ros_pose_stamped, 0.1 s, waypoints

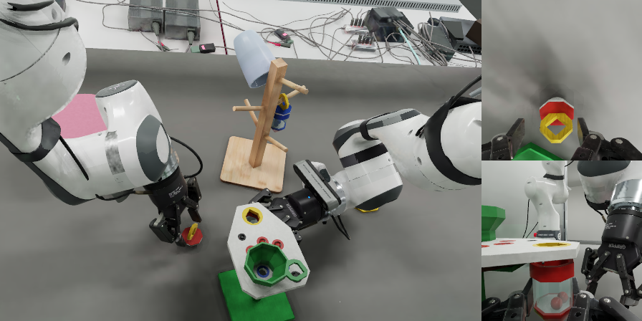R 264 40 113, -36 93 3, 93 36 0, 40. L 309 145 45, -22 -36 -91, 86 -51 -1, 62. Camera -116 197 787, 63 -19 -75, -13 -98 14
right_pose: {position: {x: 0.2641, y: 0.0398, z: 0.1129}, orientation: {x: -0.391, y: -0.575, z: -0.406, w: 0.592}}
right_gripper: {position: 0.0404}
left_pose: {position: {x: 0.3095, y: 0.1455, z: 0.0450}, orientation: {x: 0.847, y: 0.485, z: -0.188, w: 0.103}}
left_gripper: {position: 0.0616}

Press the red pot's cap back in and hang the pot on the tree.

right_pose: {position: {x: 0.2646, y: 0.0394, z: 0.1126}, orientation: {x: -0.391, y: -0.575, z: -0.404, w: 0.594}}
right_gripper: {position: 0.0006}
left_pose: {position: {x: 0.3111, y: 0.1424, z: 0.0383}, orientation: {x: 0.847, y: 0.486, z: -0.190, w: 0.104}}
left_gripper: {position: 0.0217}
